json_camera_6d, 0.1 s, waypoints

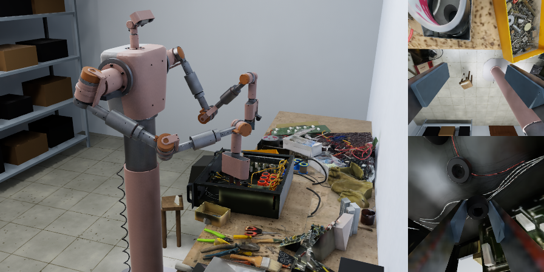R 129 238 1777, -3 97 23, 60 20 -77, 30. L 253 -34 2249, -1 95 32, -35 30 -89, 78. Camera 879, 0 -94 -34
{"right": {"position": [0.129, 0.238, 1.777], "rotation": [0.800, -0.120, 0.588, 0.599, 0.204, -0.774], "gripper": 0.030}, "left": {"position": [0.253, -0.034, 2.249], "rotation": [0.938, 0.118, -0.325, -0.346, 0.300, -0.889], "gripper": 0.078}}

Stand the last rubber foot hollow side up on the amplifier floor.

{"right": {"position": [0.131, 0.255, 1.783], "rotation": [0.800, -0.120, 0.588, 0.599, 0.203, -0.774], "gripper": 0.017}, "left": {"position": [0.253, -0.034, 2.249], "rotation": [0.938, 0.118, -0.325, -0.346, 0.300, -0.889], "gripper": 0.078}}
